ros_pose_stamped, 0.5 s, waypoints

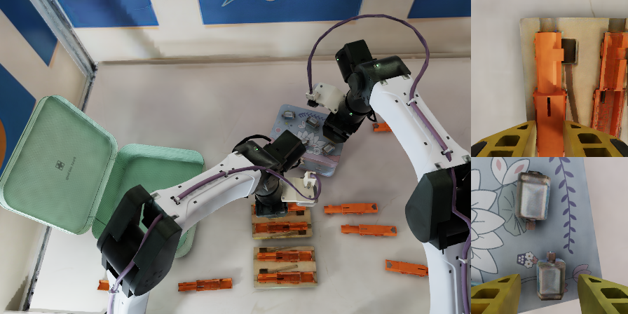R 480 -137 94, 16 18 -97, 86 -52 5, 39. L 299 4 38, 1 -18 -98, -100 -8 1, 18. Camera 11 7 856, 45 11 -89, 5 -99 -10
right_pose: {position: {x: 0.4797, y: -0.1372, z: 0.0935}, orientation: {x: -0.863, y: -0.490, z: -0.115, w: 0.038}}
right_gripper: {position: 0.0389}
left_pose: {position: {x: 0.2992, y: 0.0039, z: 0.0383}, orientation: {x: 0.732, y: -0.675, z: 0.066, w: 0.065}}
left_gripper: {position: 0.0176}

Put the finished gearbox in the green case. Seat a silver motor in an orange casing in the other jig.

right_pose: {position: {x: 0.4796, y: -0.1372, z: 0.0935}, orientation: {x: -0.863, y: -0.490, z: -0.115, w: 0.038}}
right_gripper: {position: 0.0134}
left_pose: {position: {x: 0.2981, y: 0.0044, z: 0.0502}, orientation: {x: 0.732, y: -0.675, z: 0.066, w: 0.065}}
left_gripper: {position: 0.0076}
